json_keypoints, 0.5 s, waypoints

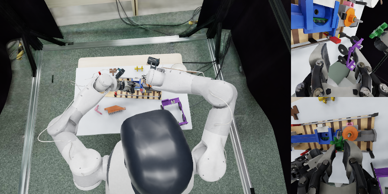R 506 -34 174, 44 13 -89, -21 -95 -24, 14. L 472 46 125, 13 -75 -64, 18 -62 76, 50. Camera 9 16 1235, 33 -2 -94, -5 -100 0
{"right": {"points": [453.1, -49.2, 280.8, 509.5, -17.9, 178.2, 502.5, -50.1, 170.1]}, "left": {"points": [455.7, 136.9, 202.2, 478.0, 24.7, 151.8, 465.2, 68.2, 98.2]}}

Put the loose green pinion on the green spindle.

{"right": {"points": [492.8, -36.2, 277.0, 516.6, -34.5, 159.0, 511.5, -53.9, 159.4]}, "left": {"points": [455.9, 137.2, 202.4, 478.4, 24.9, 152.2, 465.6, 68.8, 98.2]}}
